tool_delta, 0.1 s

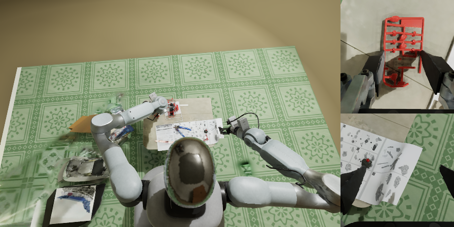R 332 1189 403, -25 82 51, 90 0 43, 88. L -119 1328 552, -15 96 23, 86 1 51, 43. Camera 1340, -1 93 37, 100 1 0

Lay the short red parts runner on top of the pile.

R500500500500500500499 L502501485499499500490
